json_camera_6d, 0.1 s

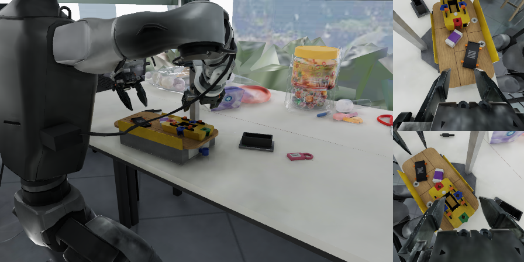R 5 -57 771, -22 45 86, 95 -11 30, 62. L -163 -72 884, 47 87 -15, -72 27 -64, 42. Camera 359, 0 -92 -38
{"right": {"position": [0.005, -0.057, 0.771], "rotation": [-0.231, -0.884, 0.407, 0.948, -0.112, 0.297], "gripper": 0.062}, "left": {"position": [-0.163, -0.072, 0.884], "rotation": [0.513, -0.408, -0.755, -0.720, 0.273, -0.638], "gripper": 0.042}}

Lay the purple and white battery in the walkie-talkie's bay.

{"right": {"position": [-0.004, -0.057, 0.788], "rotation": [-0.227, -0.871, 0.436, 0.955, -0.110, 0.276], "gripper": 0.057}, "left": {"position": [-0.164, -0.082, 0.907], "rotation": [0.549, -0.481, -0.683, -0.603, 0.338, -0.723], "gripper": 0.044}}
